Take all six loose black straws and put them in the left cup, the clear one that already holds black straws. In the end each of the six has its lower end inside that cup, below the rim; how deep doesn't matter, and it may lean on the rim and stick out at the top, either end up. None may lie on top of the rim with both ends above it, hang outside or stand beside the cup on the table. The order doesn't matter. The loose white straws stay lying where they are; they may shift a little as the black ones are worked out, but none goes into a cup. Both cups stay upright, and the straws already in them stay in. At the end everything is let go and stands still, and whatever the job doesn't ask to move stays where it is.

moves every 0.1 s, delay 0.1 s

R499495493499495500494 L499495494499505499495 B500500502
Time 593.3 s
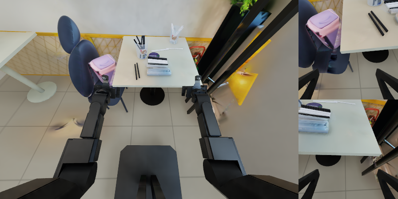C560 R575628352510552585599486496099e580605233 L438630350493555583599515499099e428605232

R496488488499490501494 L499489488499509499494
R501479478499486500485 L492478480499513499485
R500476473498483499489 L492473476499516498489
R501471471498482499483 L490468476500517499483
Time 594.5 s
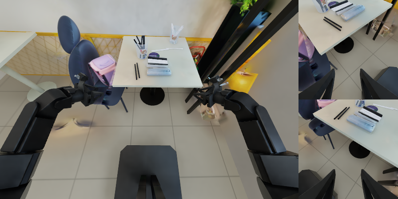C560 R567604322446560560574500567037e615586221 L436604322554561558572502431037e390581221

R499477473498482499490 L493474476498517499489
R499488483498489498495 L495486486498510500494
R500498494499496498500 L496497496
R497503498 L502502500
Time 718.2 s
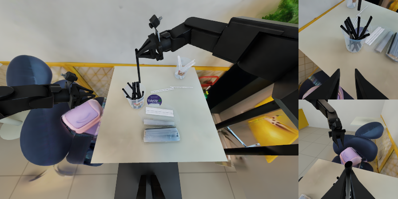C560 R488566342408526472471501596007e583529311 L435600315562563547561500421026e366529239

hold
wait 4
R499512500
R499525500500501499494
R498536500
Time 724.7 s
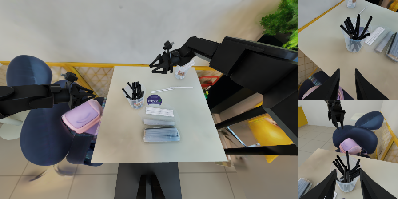C560 R504588347408526472472501596040e584539309 L435600315562563547561500421026e366529239

hold
hold
hold
hold
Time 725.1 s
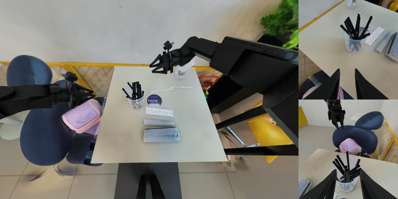C560 R504588347408526472472501596040e584539309 L435600315562563547561500421026e366529239

hold
hold
hold
hold
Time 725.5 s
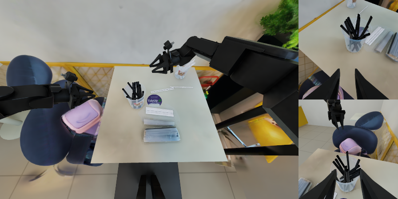C560 R504588347408526473472501596040e584539309 L435600315562563547561500421026e366529239

hold
hold
hold
hold
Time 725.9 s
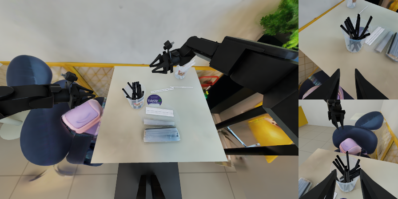C560 R504588347408526473472501596040e584539309 L435600315562563547561500421026e366529239

done
